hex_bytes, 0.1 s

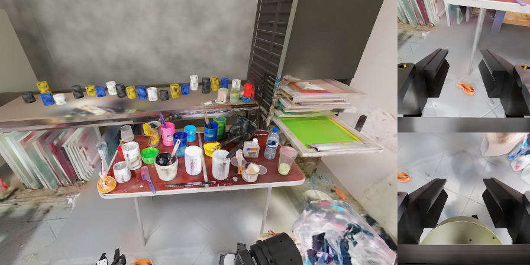R 121 708 302, 10 91 40, 97 0 -24, 41. L -336 756 355, -29 50 81, 94 0 34, 35. Base. Head 0 32. Camera 813, -1 53 85, 100 1 0

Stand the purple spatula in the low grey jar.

80080080080080080075480080080080080080087C83C7E5806800800
